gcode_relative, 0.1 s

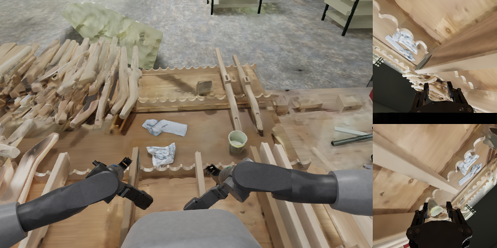R 442 -84 148, 62 13 -77, 53 66 54, 41. L 507 213 132, 73 6 -68, -53 68 -50, 42. Camera -45 20 790, 76 -3 -65, -4 -100 0

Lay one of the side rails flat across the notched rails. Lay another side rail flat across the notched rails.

T1 G91 G1 X-7.8 Y4.4 Z1.9 A-5.1 B0.7 C5.0 S40.4
T2 G91 G1 X-11.5 Y-4.1 Z2.6 A3.9 B2.9 C-5.1 S40.5
